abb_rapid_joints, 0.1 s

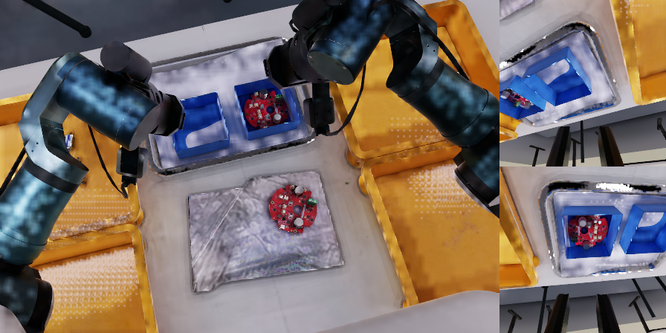R joints -58 -33 24 -98 -34 90 133, 463 -115 188, 37 14 -92, -4 99 13, 27. L joints -57 41 -30 -100 40 84 -111, 453 131 174, 37 -15 -92, 45 89 4, 27. Camera 63 67 875, 34 -9 -94, -26 -97 0
T_ROB_R: MoveAbsJ [-57.8,-32.5,23.9,-98.3,-34.4,90.2,133.0], vmax, fine, tool0;
T_ROB_R: g_MoveTo 26.6;
T_ROB_L: MoveAbsJ [-56.5,41.1,-29.8,-100.3,39.8,84.0,-110.5], vmax, fine, tool0;
T_ROB_L: g_MoveTo 27.3;

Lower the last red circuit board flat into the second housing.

T_ROB_R: MoveAbsJ [-56.2,-34.2,22.3,-98.8,-35.6,89.6,131.1], vmax, fine, tool0;
T_ROB_R: g_MoveTo 28.0;
T_ROB_L: MoveAbsJ [-56.7,41.1,-29.8,-100.2,39.9,84.1,-110.5], vmax, fine, tool0;
T_ROB_L: g_MoveTo 28.0;
